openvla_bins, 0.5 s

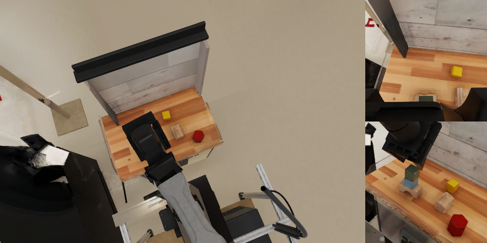R -105 73 878, -32 -35 88, 88 -47 13, 52. Camera 975, 0 -27 -96

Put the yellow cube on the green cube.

164 73 181 126 142 174 179
